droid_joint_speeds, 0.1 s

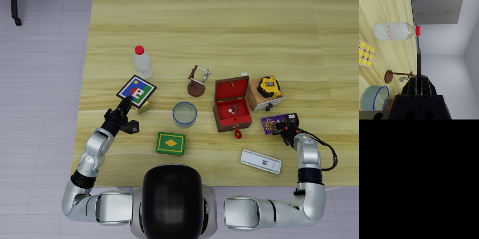R joints -1 -75 1 7 59 41 23, 306 -336 67, 70 15 -70, -22 98 0, 6. L joints -2 47 1 -39 37 4 -39, 319 160 192, 91 -38 -17, 16 -7 98, 6. Camera -32 7 975, 35 0 -94, 4 -100 2

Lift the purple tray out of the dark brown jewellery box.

[-0.11, 0.08, 0.12, 0.14, -0.11, -0.09, 0.05, 1.00, 0.00, 0.00, 0.00, 0.00, 0.00, 0.00, 0.00, 1.00]
